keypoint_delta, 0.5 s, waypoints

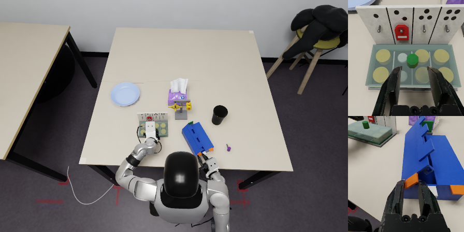R 153 1009 321, -41 28 87, 90 -2 43, 17. L -106 1000 467, -3 58 82, 100 0 4, 36. Camera 1077, 1 87 48, 100 -1 0

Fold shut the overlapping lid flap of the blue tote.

R497508491489496495508498504 L500500500503500500494500499
